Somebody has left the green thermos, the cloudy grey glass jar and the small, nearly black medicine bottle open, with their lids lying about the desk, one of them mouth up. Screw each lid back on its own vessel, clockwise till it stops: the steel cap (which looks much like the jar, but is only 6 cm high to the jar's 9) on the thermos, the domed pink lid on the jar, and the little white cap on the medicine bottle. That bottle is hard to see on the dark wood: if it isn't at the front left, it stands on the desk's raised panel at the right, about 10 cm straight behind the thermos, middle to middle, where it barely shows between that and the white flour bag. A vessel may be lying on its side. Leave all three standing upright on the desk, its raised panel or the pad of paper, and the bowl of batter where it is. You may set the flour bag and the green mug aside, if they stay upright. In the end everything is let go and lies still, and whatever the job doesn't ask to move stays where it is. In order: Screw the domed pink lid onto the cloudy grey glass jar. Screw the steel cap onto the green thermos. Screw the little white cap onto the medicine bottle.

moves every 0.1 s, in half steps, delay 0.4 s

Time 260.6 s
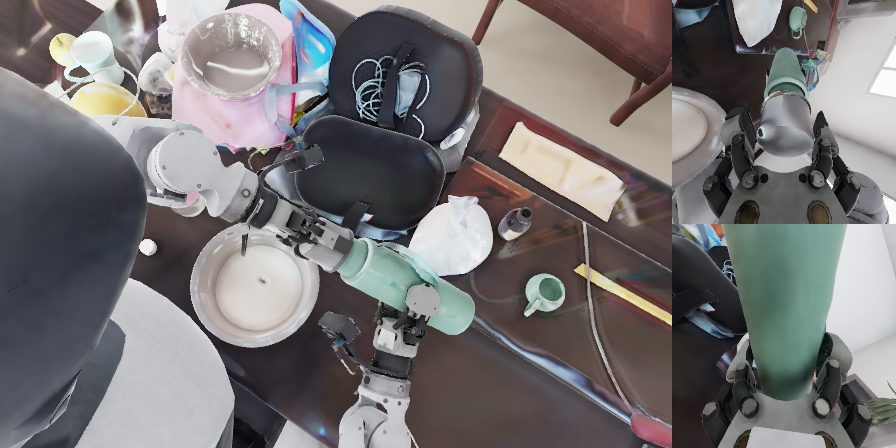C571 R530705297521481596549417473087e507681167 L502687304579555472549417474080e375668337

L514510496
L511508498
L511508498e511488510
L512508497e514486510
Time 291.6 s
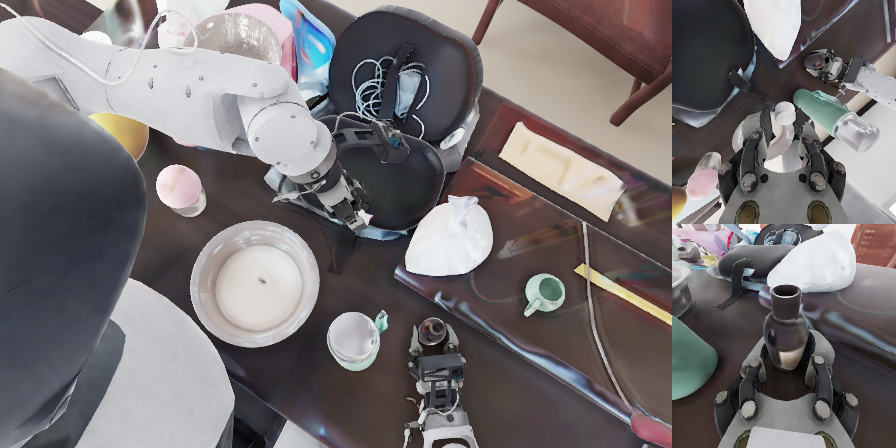C571 R544743284491515599600501509048e529673174 L509689316542589481532466412028e406640348

R503442546491494475490e519470500 L547480489500500507490
R501446542493494478490e514478500 L542484487e547462473
R504444540494498480490 L540496489501498494490e525476484
R505442542492500479490 L541504493504498488490
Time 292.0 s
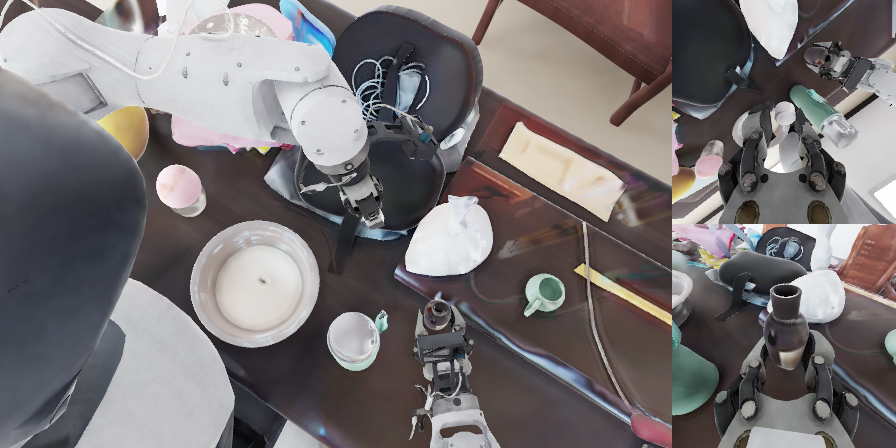C571 R545730289490520597599491512048e535663172 L515683315531593479535469412028e418633344

R504436543493500478490 L535508487502500489490
R501456528499498487490 L522508490500500493490
R497464521499498491490 L516506492500500493490
R499468517496500490490 L517506494500500493490
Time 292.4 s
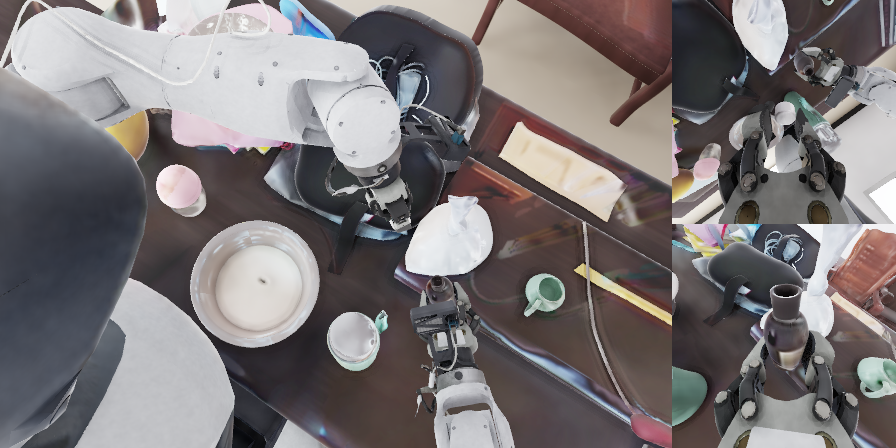C571 R546721297492529595596476516048e539658172 L524679313531593480535469412028e427627340

R496460519499500491490 L515506490501500494490
R496468517498500494490 L513504491501500494490
R497474514 L510504494
R498478511500498496490 L508504495500500496490
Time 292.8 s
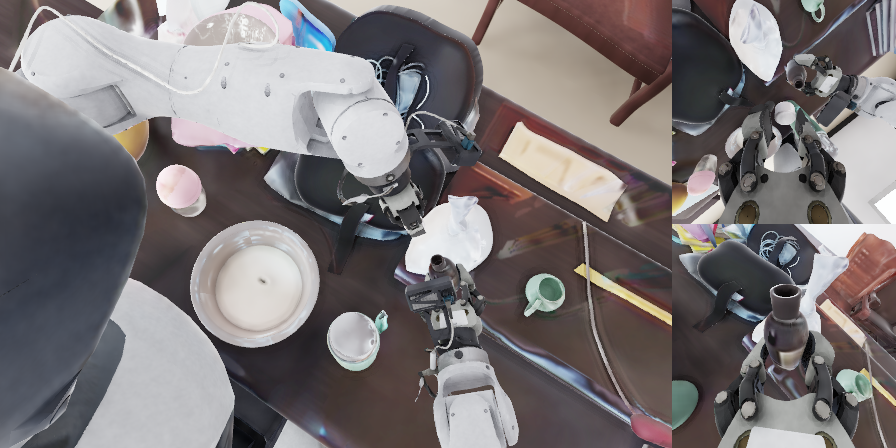C571 R546712303496535594593466517048e542655174 L530681311538590481533467412028e428629338

R498482508 L508504495
R498482508 L504504495
R500484507501500497490 L505504497501500497490
R498484508 L508504497
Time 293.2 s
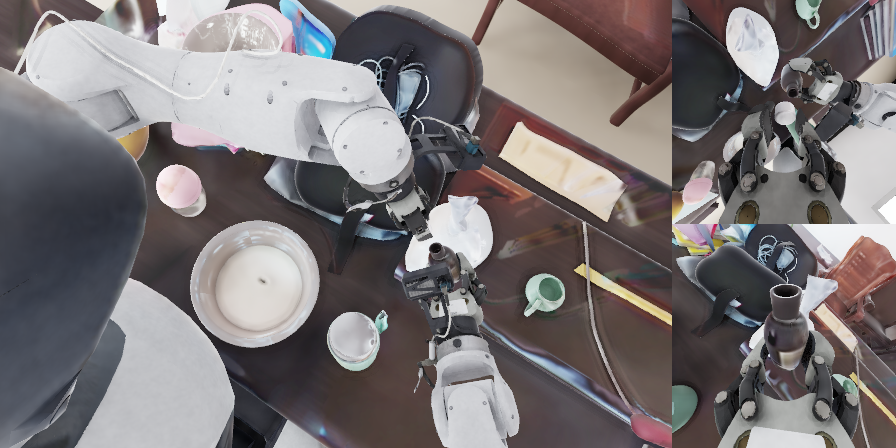C571 R546707306497536593591463517048e543653174 L533681310542589481532466411028e429630338

R498484508500500496490 L505504497
R500488507 L503502498501500497490
R499490506
R498494501
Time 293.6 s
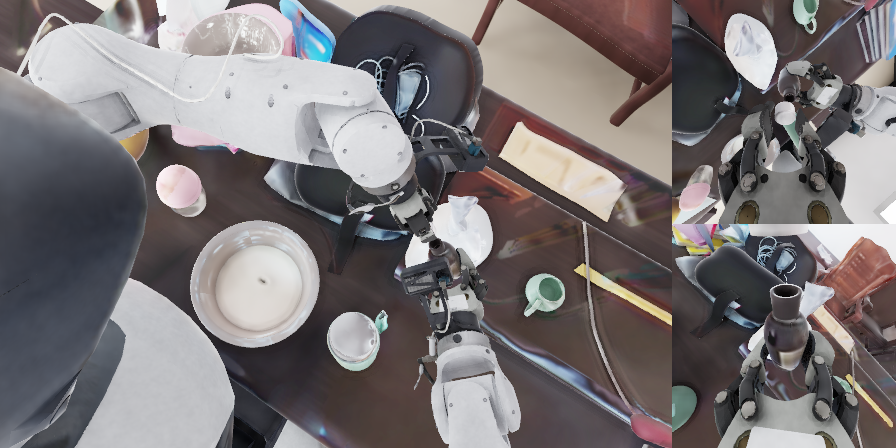C571 R546705307497537593591462518048e544652175 L534682309543588481531466411028e429631338

R498496501
Re496506498
hold
hold
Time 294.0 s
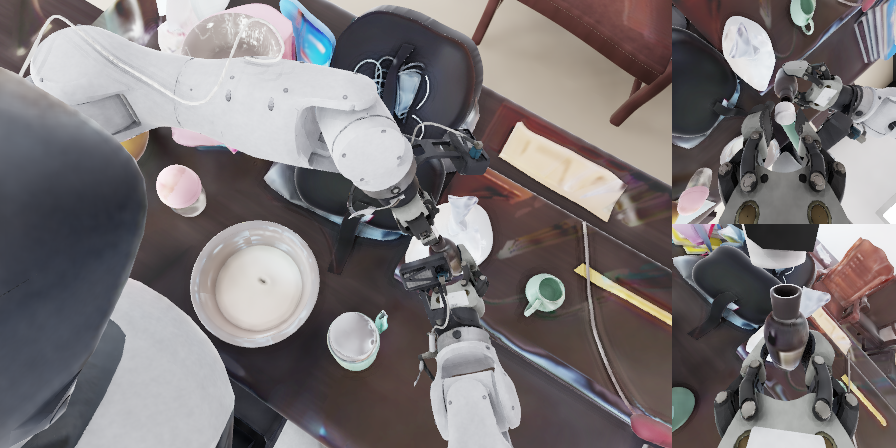C571 R546704308498538593590460518048e544652175 L534682308544588481530465411028e429632337

hold
hold
L508504497498500501506
L516508495499502503500
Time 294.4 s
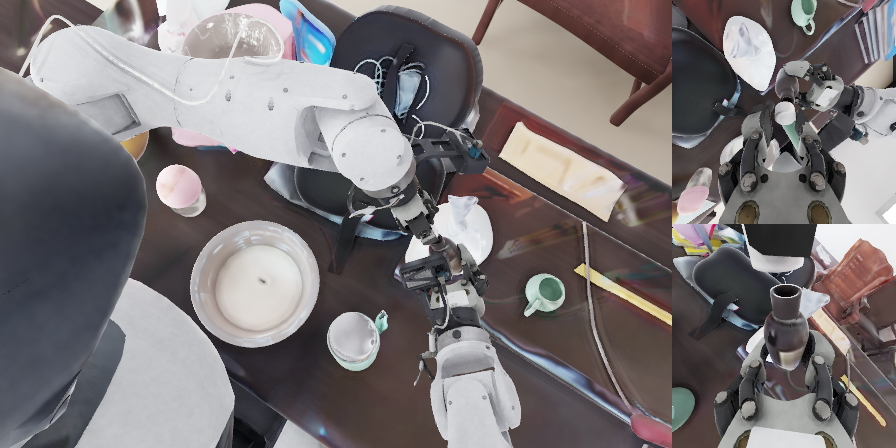C571 R546703308498538593590460518048e543653175 L534682309544588481531466411028e429632337

L513512491
L507514493
L507516496
L507518496
L506516494
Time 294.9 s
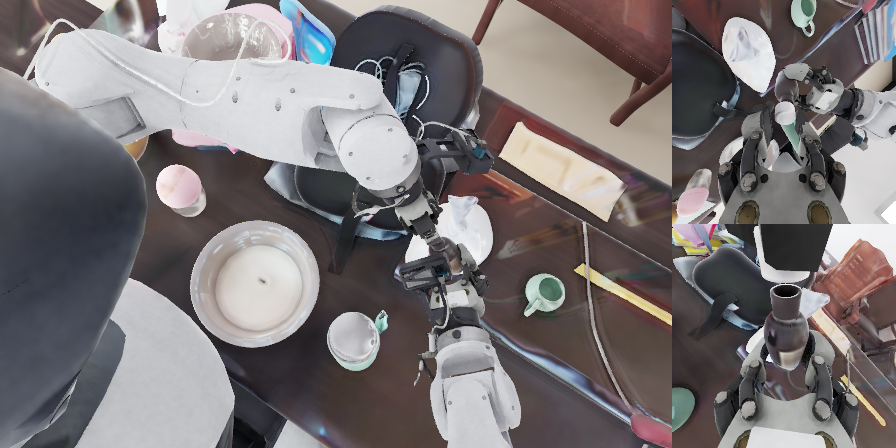C571 R546703308498537593590460518048e543653175 L536683308544588481531465411028e431632336

L505514497
L505512497
L505512497
L505514497
